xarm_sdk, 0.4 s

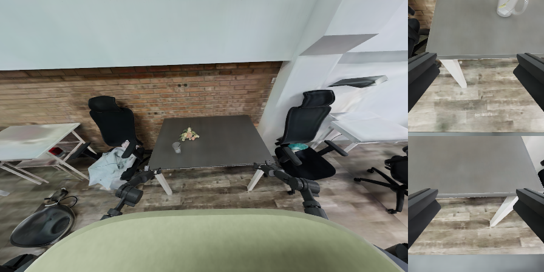R 607 -422 165, 75 0 -66, 0 -100 1, 78. L 594 396 148, 74 -2 -67, -1 -100 2, 78. Base. Camera 120 0 931, 73 1 -69, -1 -100 -2
right.set_servo_cartesian([606.9, -421.9, 165.3, 179.4, -48.9, 0.6])
right.set_gripper_position(850)
left.set_servo_cartesian([593.5, 396.0, 148.2, 178.6, -47.7, 0.4])
left.set_gripper_position(850)
base.move(0.0, 0.0, 0.0)

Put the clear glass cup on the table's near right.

right.set_servo_cartesian([585.8, -414.4, 164.5, 179.8, -41.9, 3.7])
left.set_servo_cartesian([593.5, 396.3, 148.2, 178.6, -47.7, 0.4])
